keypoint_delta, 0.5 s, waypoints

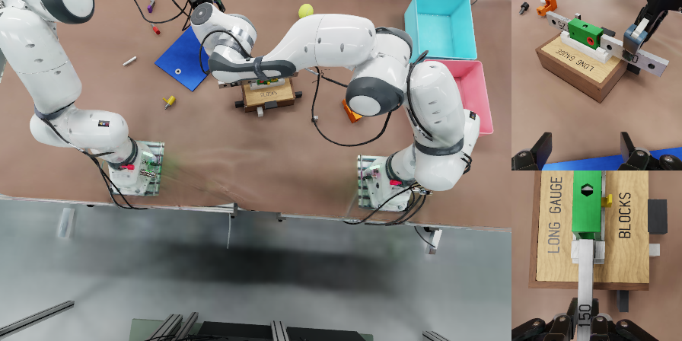R -71 914 568, 20 98 4, 18 1 -98, 15. L -149 874 764, 49 73 -47, -69 -1 -73, 73. Camera 1035, 0 98 22, 100 0 0

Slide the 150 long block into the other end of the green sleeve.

R531500506491502480485501509 L500500500496500497503500503
